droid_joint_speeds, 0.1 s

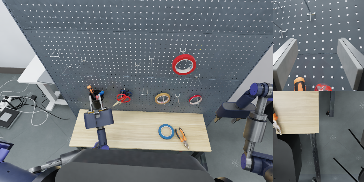R joints 118 -68 -67 -106 13 138 -5, 424 -486 269, 5 -2 -100, 0 -100 1, 90. L joints 79 85 -42 -66 119 92 -118, 475 269 377, 74 21 64, 26 -97 2, 44. Camera -39 -3 1092, 62 4 -78, 6 -100 -1

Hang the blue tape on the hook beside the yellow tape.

[0.00, 0.00, 0.00, 0.00, 0.00, 0.00, 0.00, 0.01, 0.14, -0.26, 0.09, -0.37, 0.01, -0.24, -0.04, 0.51]
